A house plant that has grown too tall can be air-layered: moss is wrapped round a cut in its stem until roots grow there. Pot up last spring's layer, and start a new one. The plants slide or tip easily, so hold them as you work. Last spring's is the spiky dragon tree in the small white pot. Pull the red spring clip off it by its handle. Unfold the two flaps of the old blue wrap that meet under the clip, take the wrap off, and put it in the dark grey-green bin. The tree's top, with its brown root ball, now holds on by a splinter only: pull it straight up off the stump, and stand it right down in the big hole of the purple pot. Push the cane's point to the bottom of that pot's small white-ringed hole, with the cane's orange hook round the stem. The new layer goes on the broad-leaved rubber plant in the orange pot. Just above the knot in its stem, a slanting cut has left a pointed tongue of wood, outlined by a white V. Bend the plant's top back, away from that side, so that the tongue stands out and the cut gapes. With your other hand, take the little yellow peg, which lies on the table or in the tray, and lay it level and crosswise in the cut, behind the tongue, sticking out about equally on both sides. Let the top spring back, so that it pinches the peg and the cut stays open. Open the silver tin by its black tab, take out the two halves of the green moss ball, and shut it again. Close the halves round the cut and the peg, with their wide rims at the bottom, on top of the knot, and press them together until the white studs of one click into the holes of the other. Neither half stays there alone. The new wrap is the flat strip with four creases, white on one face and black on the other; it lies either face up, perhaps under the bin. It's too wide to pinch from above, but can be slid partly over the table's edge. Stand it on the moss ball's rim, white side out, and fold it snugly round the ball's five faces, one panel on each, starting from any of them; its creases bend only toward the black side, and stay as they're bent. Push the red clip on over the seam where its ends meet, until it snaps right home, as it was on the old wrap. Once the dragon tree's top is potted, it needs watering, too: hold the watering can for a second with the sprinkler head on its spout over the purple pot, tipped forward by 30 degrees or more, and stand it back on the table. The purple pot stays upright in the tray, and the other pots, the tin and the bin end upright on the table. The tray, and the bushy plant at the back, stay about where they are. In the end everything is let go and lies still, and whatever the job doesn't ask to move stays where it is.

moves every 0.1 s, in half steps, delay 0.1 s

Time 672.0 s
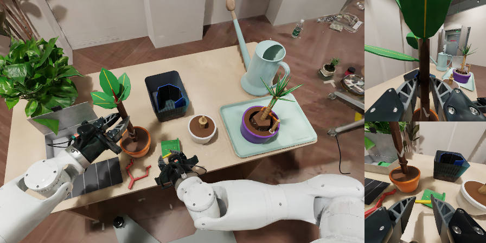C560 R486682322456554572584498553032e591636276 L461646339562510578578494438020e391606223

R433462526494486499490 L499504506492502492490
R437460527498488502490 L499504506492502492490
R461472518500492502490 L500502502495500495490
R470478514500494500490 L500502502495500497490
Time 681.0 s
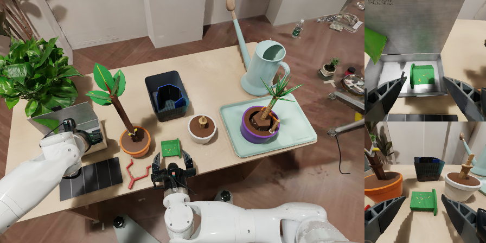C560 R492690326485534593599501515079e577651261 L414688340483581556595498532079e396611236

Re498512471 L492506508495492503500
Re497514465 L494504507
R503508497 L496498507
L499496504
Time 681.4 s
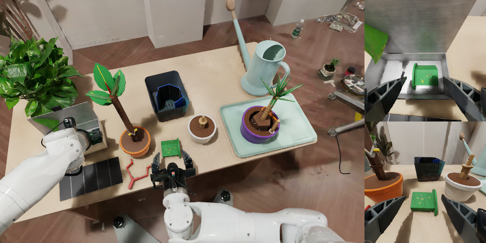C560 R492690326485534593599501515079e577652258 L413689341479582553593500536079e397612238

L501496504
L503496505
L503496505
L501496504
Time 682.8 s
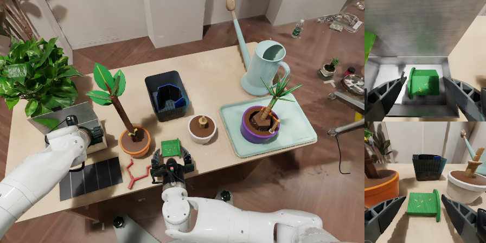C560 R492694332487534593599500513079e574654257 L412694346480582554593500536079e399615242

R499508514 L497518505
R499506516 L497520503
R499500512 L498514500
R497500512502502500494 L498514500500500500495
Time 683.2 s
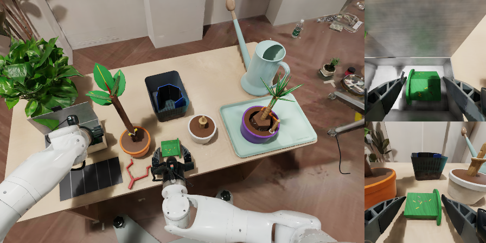C560 R492696334488535593599500513079e573654257 L411696347480582554593500536079e400616243

R497502516502500500494 L497516503500500500495
R496502518 L497518503
R501500516e495502497 L498516502
R500498510500502500480e495504493 L498510498498500500479
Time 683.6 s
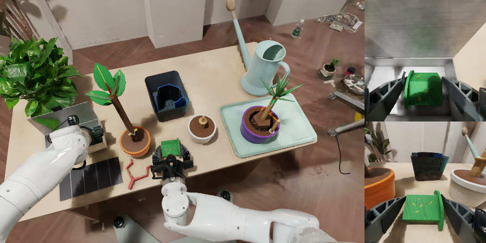C560 R491696337487534593599500514073e572654257 L410698349480582554593500536075e401617244

R502500502498502500480 L501508496498500500479
R500502498500500500487 L501506496498500500488
R500502498500500502487 L501506496498500500487
R500502498500500500487 L501506496498500500487
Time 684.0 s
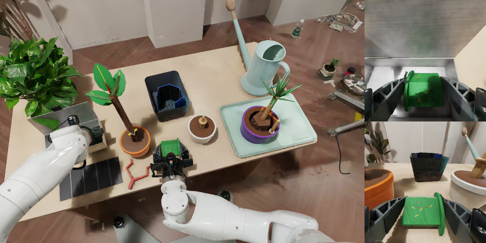C560 R491696337488534593599500513068e571654257 L410698349480582554593500536068e401617244

L501506496
L501506496
L501506496
L501506496
L501506496
L501506496
L501506496
L501506494
L501506494
L501506496
L501506496
L501506494
L501504496
R500486500 L501492496
R500472500 L501478496
R496440499496498509490 L500452498
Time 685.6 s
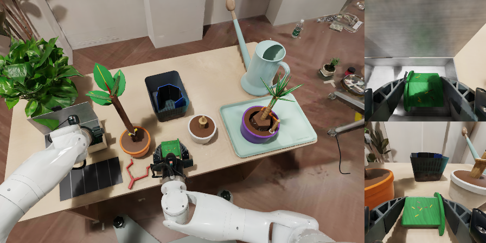C560 R491695336488535593599499513068e573654257 L411698347480583552594500535068e401616244

R494414501492494517490 L497430505
R492424510490490527490 L496422507
R490448516487488532490 L497422505
R494464519485488532490 L508428492510498492490
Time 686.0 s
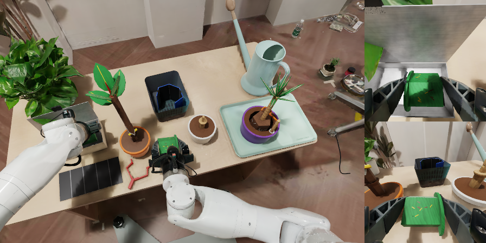C560 R489684336475541588597516519068e579652258 L411685347480583552593500536068e398612241

R492466519487488532490 L520432476516496485490
R492470519487488532490 L522456472518494475490
R491472521485488532490 L525474481521494470490
R493472521485490532490 L522484484521492470490
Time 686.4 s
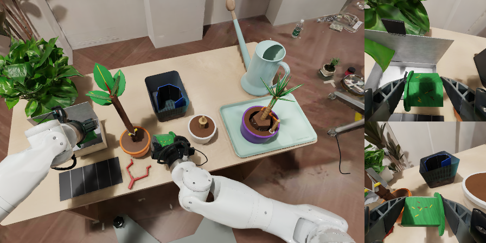C560 R486681338457545579588540525068e585649259 L416676343492578562590480538068e394608232

R493470521485490532490 L522484482521492470490
R491472521485488532490 L524482483521492468490
R493472521485488532490 L520486482521492468490
R495476523485488532490 L522486482521492470490
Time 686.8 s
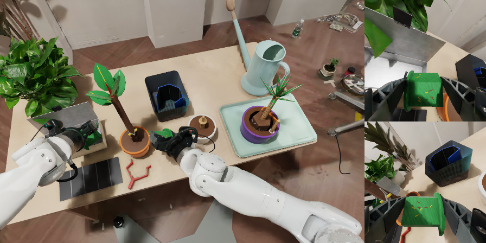C560 R483676340440542568573563526068e590646259 L422674340506568573580453538068e391606223

R495476523485488532490 L520488482519492469490
R495476523485490530490 L522486482519492469490
R495474523485490530490 L520488482521492470490
R493472523485488532490 L524488483521492468490
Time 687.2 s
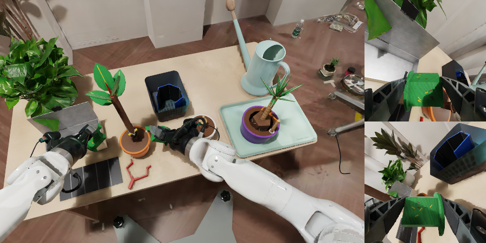C560 R480673342425535556555581522068e591645260 L427671337516554583564431533068e390604216

R494472525485488532490 L523492480519492469490
R493472525487490530490 L523492480519492469490
R489472524487490532490 L523492480519492469490
R487472522485488532490 L523494480519492469490
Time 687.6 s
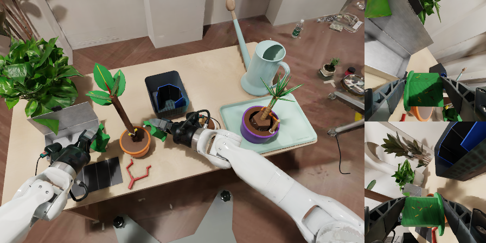C560 R478670345413523544533593516068e589645263 L432669334521537591544414525068e390604213

R489472524485488532490 L523494480519494469490
R486470526485488533490 L525494481519494469490
R484472525483488533490 L525494481519492469490
R467482519488492526490 L526496483519492471490
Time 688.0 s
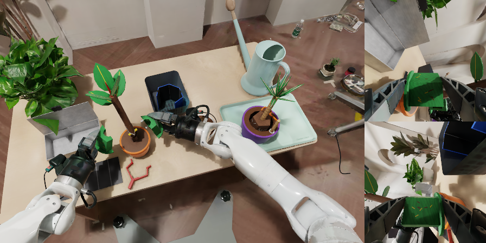C560 R476667347406508533510599504068e584646266 L437666330523517596522403513068e391608211

R456490515494496519490 L521498486516494475490
R452496506495494513490 L516498491512496480490
R472494506498496508490 L509500496506498489490
R488488508 L514500503504498493490
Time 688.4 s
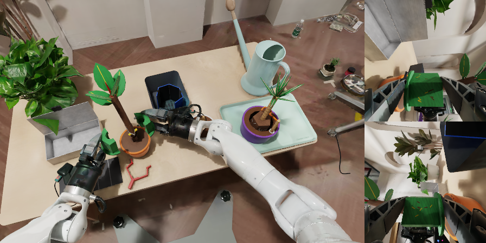C560 R469667349405501530501600500068e577647269 L440666328521506598507400505068e393613212

R495488505 L516498510504498493490
R495490503 L520496511506498493490
R497490503 L514496509505498495490
R497490503 L512496509505498497490
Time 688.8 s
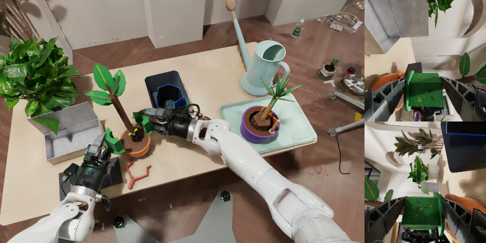C560 R468667349405501530501600500068e576647270 L444666329520503598503400502068e394616213

R498490502 L510496508505498497490
R500494502 L512494509503498495490
R500496502 L510496508503498495490
L505494505
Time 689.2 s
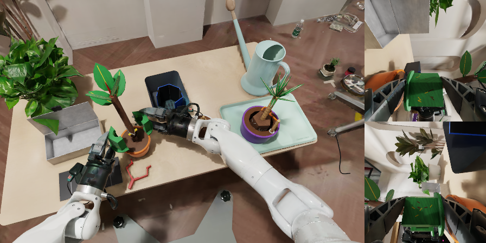C560 R468666349404500530500600501068e576647270 L446666331519500598499400500068e396619214

L500496502
L498496502
L497496503
L497496503
L500496502
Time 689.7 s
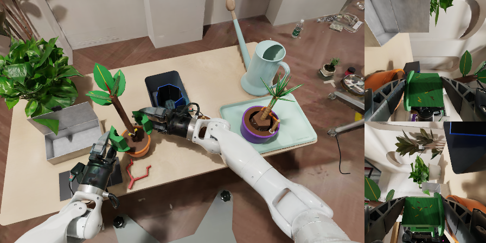C560 R468666349405500530500600501068e576647270 L446666331519500598499400500068e396620214

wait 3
R493500494 L507498506500502502490
R488500489 L514500513
R483502486 L515502516500504502490
R481506484498498500490 L515504516
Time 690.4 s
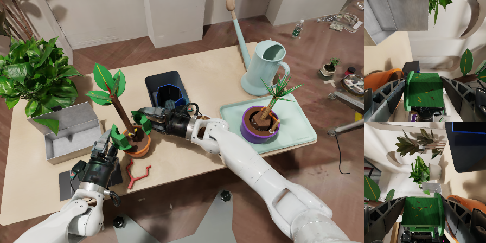C560 R466665349405500530500600501068e575648270 L449665333521500598500400500068e397621216

R481506482 L513506515500502502490
R481504484 L515506514500504502490
R483504484 L512506511
R487504485 L510504510
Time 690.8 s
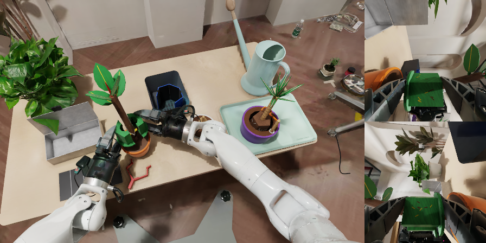C560 R463666346404500529500600501068e574648269 L451666336522500597501400499068e398623218

R489504485 L510506508
R489504485 L508506508
R488504487 L507506506
R490504490 L507504504
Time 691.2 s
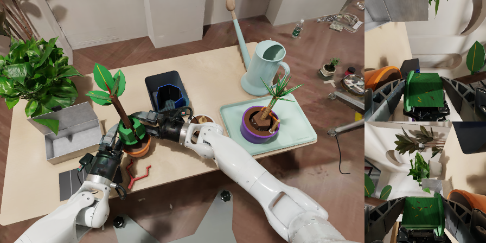C560 R461666345404500529500600501068e573649268 L453666338523500597501400499068e399624219

R492504488 L507504504
R491504486 L509504504
R491506486 L507504504
R494508490 L504506501
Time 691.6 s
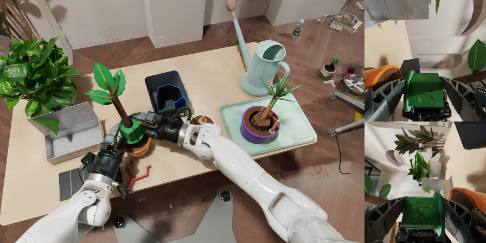C560 R461666344405500530500600501068e573649268 L454666338522500597501400500068e399625220

R496506491 L502506500
R496506491 L502506498
R496506491 L502506498
R496506491 L502506498
R496506491 L502506498
R496506491 L502506498
R496506491 L502506498
R495504493 L502504498
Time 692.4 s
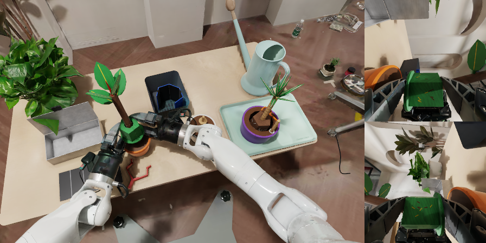C560 R461667344405500530500600501068e573649268 L454667338522500597501400500068e399625220

R495502493 L502502498
R495500493
R495500495
R497500495
R497500493
R495500493
R495500495
R497500495
R497500493
R495500493
R495500495498498500514 L504502499500500500514
R497500495498498500511 L504502499500500500512
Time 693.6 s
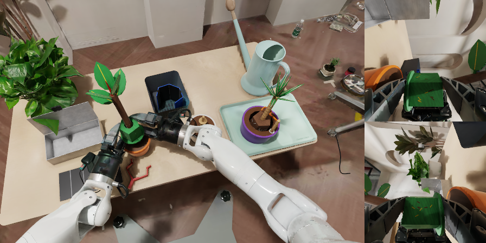C560 R460667343404501529501600500070e573649268 L454667338522500598501400500069e399625220

R500498500500500502508 L502502498500500500509
R505496507
R505498507
R503498507
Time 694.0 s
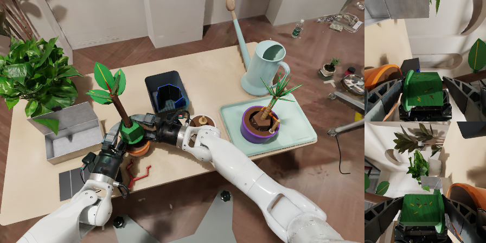C560 R460667343404500529500600500078e573650267 L454667338522500597501400499078e399625219

R529498496 L492502472
R556500488 L486500442
R564498487510502492500 L471496453493502515500
R557494492519500486500 L462486477488504528500
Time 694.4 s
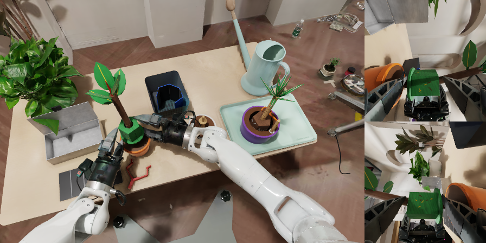C560 R467666341404501530501600502078e579649265 L451667331523503597505400502078e397620216

R541484499528500484476 L456472507488502534500
R531482507532500482476 L459474520488502536500
R523480507532500482472 L462476526488504536500
R523480509533500481484 L459478528488504536500
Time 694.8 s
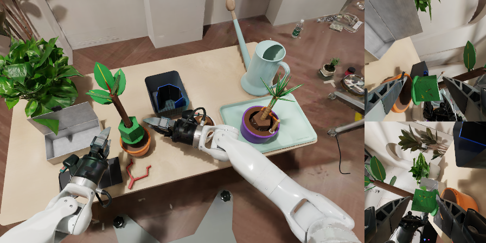C560 R474663342405506530513596523049e587646265 L443664333523519596531405511078e392610214

R521478509533498481460 L457480529488504536488
R523478509533498481460 L457480529488502536488
R524478511533500481471 L457482529490502537460
R523480509533500481492 L459482530490504537460
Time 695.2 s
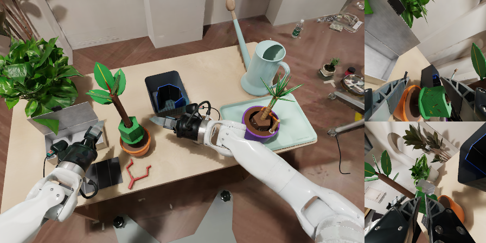C560 R478659344406512532526586544000e592642266 L435662338518533592555418518055e391605215

R525484509532500482500 L454486531488502536460
R527486510532500482500 L452486533488502536465
R527488510533498481500 L458486532488504536477
R527486510533498481500 L458486534490502537494
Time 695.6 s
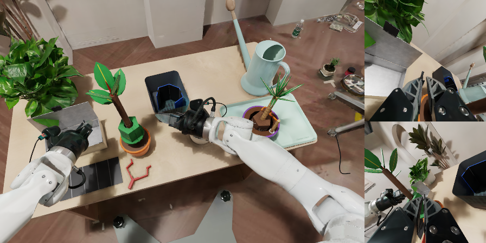C560 R483657345408516535536569562000e597638267 L426661343510547588575438524000e390604218

R528488510533500481500 L458488534490502537500
R530490511533500481500 L458492532488504536500
R530494511531500480500 L456492531488502536500
R532494511531500482500 L456494531488502536500
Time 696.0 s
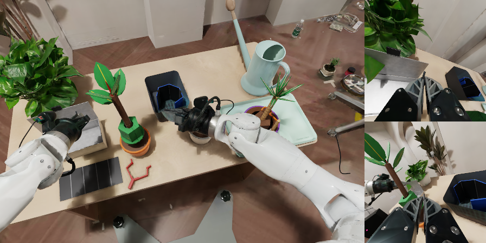C560 R489655348410520540544548576000e602633267 L417660349498555583589463527000e391605224

R532494511532498482500 L459496530486504534500
R531496509531498482500 L459496528487502532500
R519498506519500488500 L473496519493500521500
R515498505515500489500 L480498516494502517500
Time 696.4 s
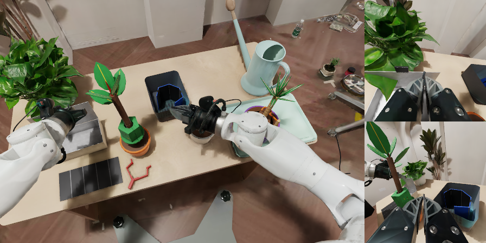C560 R495654350413522543548527583000e606629266 L410659354487560579595485527000e392605230

R517498506517500489500 L476502515491502521500
R519496506519500490500 L476498517494500519500
R516498503514500491500 L483498513495500515500
R508502502507500495500 L490500508498500508500
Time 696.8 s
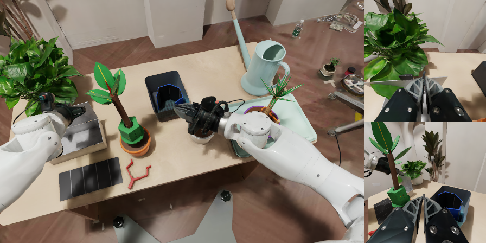C560 R498654351414522546550514586000e607627266 L406659357480562576596499526000e393606234

R508502502507500495500 L497498503
R512502503512500492500
R518502504514500491500
R516502503512498490500
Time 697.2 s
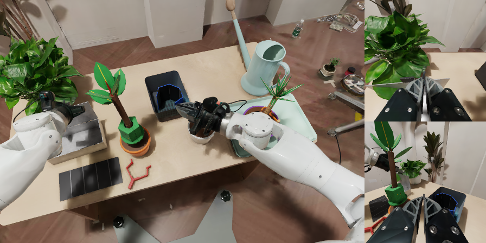C560 R499653352415522548550506586000e609626266 L405659357479562576596500526000e394606235

R514504503510500492500
R506500501507500495500
hold
hold
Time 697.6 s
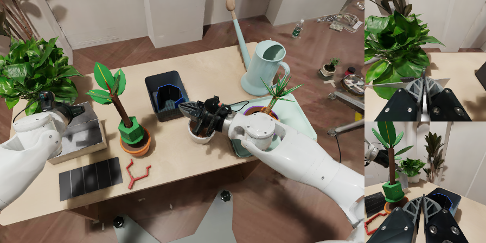C560 R501654352416523549550500586000e610625265 L405659357479562576596500526000e394606235

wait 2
L501514516500502500500
L499528533
L501536535498502500500
L502534529498504502500
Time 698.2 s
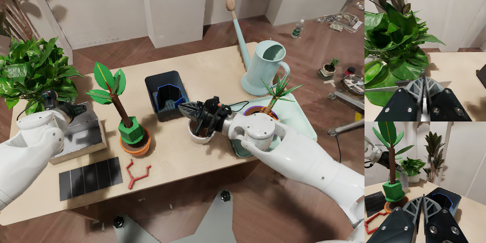C560 R501654352416523549550500587000e610625265 L405664362481562576597499525000e395607237

L508520493
L517512459
L523516443
L523518443
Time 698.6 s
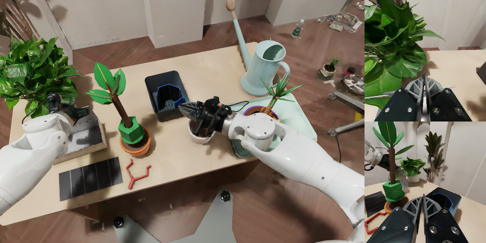C560 R501654352416523549550500587000e610625265 L408666357481562576597500524000e395608236

L520524447
L519528451
L518538455
L518542457
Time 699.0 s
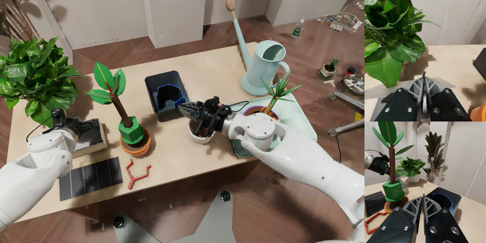C560 R501654352416523549550500587000e610625265 L411671347481562576597500524000e393608230

L512548462
L512550466
L508552473
L507556477
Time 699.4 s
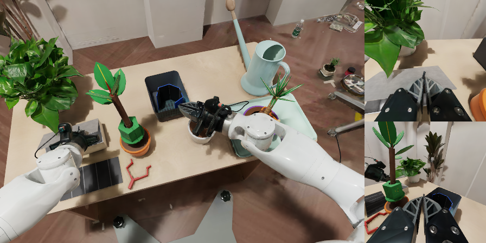C560 R501654352416523549550500587000e610625265 L413680341481562576597500524000e393610227

L505544487
L506532493
L502522500
L502524498
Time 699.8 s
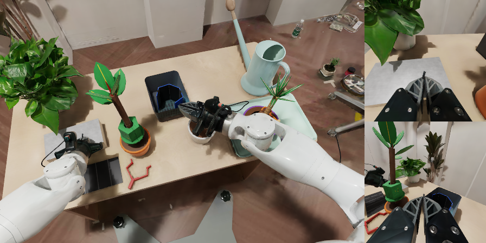C560 R501654352416523549550500587000e610625265 L414687339481562576597500524000e393611227

L515496479495498497500
L527468459487498495500
L536476465479496493528
L540502476475496493528
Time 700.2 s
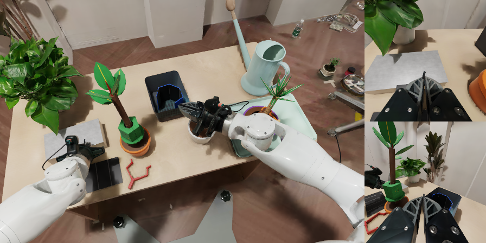C560 R501654352416523549550500587000e610625265 L418686332481570569596500526007e393611227

L543516483473496492540
L534514487479496493523
L526508495485498495512
L513506497490498498500
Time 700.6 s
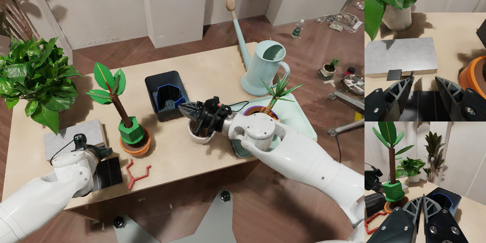C560 R501654352416523549550500587000e610625265 L425691327484582555596500528047e394612230

L510502500492498498519
L513504497491498496519
L513504499493498496511
L510502500492498498500
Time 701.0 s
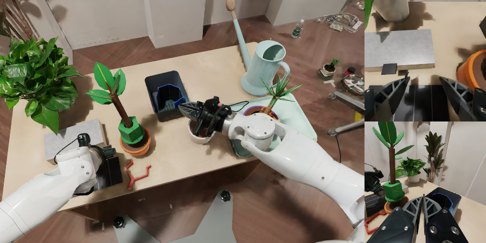C560 R501654352416523549550500587000e610625265 L427692326485585550595500530065e395613233

L511504498492498498500
L512502501494498499500
L511504498494500499500
L506500501
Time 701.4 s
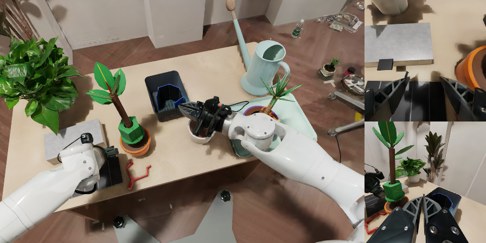C560 R501654352416523549550500587000e610625265 L430693325486588544595500531065e396614234

L499496504
L499496504
L499496504
L499496504
L499496504
L499498504
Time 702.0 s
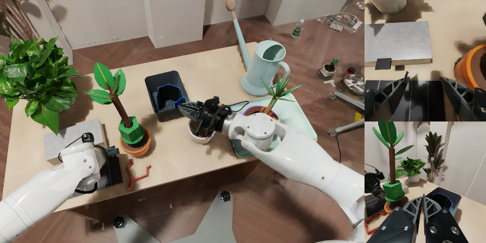C560 R501654352416523549550500587000e610625265 L430693325486588544595500530065e396614235

hold
hold
hold
L503520503
L505542503
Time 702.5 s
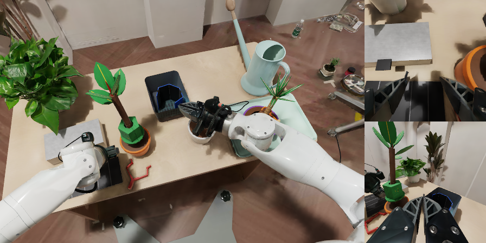C560 R501654352416523549550500587000e610625265 L429694326485588545595500531065e397615235

L506554499
L505550497
L503536497
L501526494
